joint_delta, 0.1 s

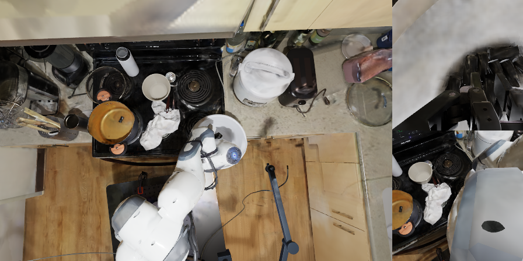R joints -32 9 -16 -144 42 147 53, 332 -314 70, 27 20 -94, 64 -76 2, 21. Camera 261 -240 1250, 12 -2 -99, -19 -98 0

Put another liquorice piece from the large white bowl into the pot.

R498527502521507509495501
